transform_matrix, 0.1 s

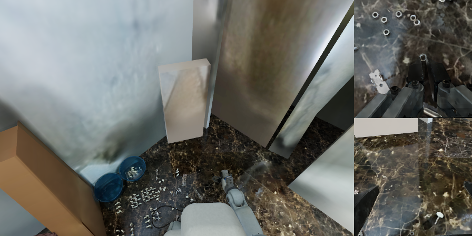R 552 -221 245, 82 10 -56, 13 -99 1, 101. L 296 36 39, 42 -24 -87, -51 -86 -1, 7. Camera -55 69 1545, 67 1 -74, -3 -100 -3
right matrix: 0.550 0.132 0.824 0.552 0.083 -0.991 0.104 -0.221 0.831 0.011 -0.556 0.245; gripper: 0.101
left matrix: 0.747 -0.515 0.422 0.296 -0.454 -0.857 -0.243 0.036 0.487 -0.009 -0.873 0.039; gripper: 0.007

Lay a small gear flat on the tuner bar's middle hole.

left matrix: 0.818 -0.350 0.457 0.280 -0.307 -0.937 -0.169 0.065 0.487 -0.002 -0.874 0.041; gripper: 0.001
